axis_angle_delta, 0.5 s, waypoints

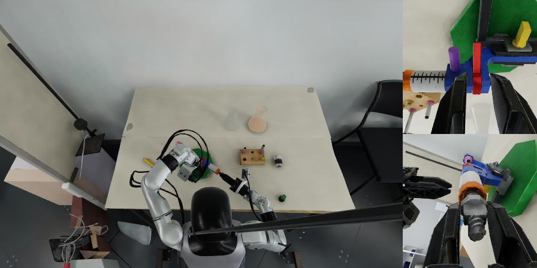R 274 -63 101, 64 77 2, 28 -20 -94, 23. L 312 51 137, 26 -14 -95, 62 78 6, 21. Camera -96 17 1053, 53 1 -85, -3 -100 -3

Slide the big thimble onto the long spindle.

right position: 0.0 0.0 0.0; rotation: -0.67 0.61 0.41 0.2; gripper: 4.0
left rotation: -0.33 0.58 0.74 0.1; gripper: 2.3
